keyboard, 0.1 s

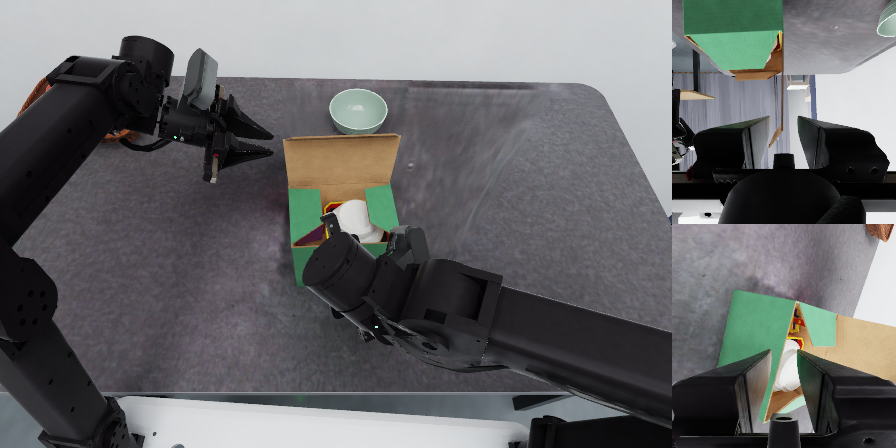R 2 504 244, -33 71 62, -30 -70 65, 23. L -95 450 416, 90 43 8, -8 -4 100, 30. Camera 717, 2 85 53, 100 -3 0

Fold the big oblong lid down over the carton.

-
